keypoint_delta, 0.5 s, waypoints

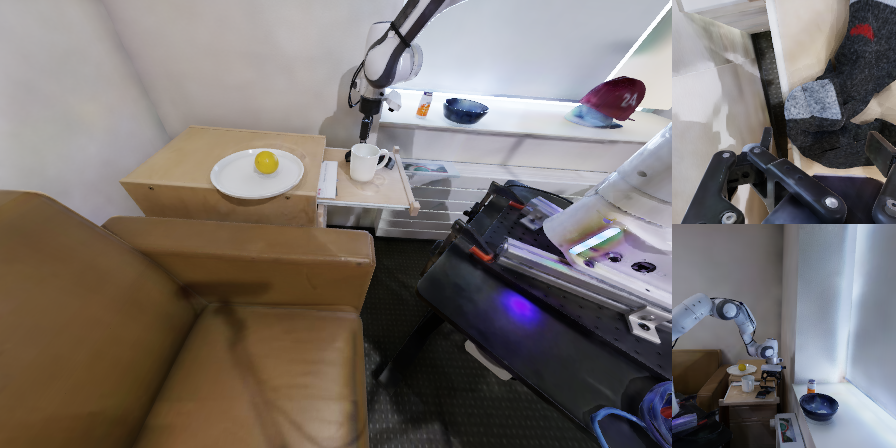R 131 374 809, 0 100 0, -24 0 -97, 88. Camera 421, 4 72 70, 100 -6 0

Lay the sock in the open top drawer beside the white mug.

R500462499499499496502499505
